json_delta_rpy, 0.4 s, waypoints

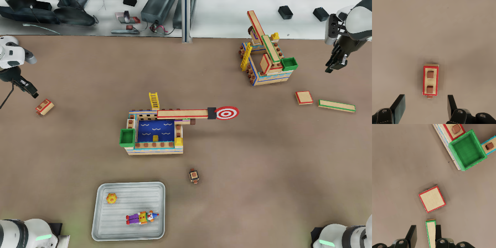R 617 -549 221, 0 1 -100, 96 -30 -1, 28. L 539 638 130, 1 0 -100, -48 -87 0, 58. Camera 11 -1 904, 45 0 -89, 2 -100 1

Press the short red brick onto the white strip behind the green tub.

{"right": {"position": {"x": 0.4, "y": 1.4, "z": 0.2}, "rotation": {"roll": 0.1, "pitch": 0.0, "yaw": 0.3}, "grip": 0.33}, "left": {"position": {"x": -1.6, "y": 0.2, "z": -35.2}, "rotation": {"roll": -0.3, "pitch": 0.6, "yaw": -2.7}}}
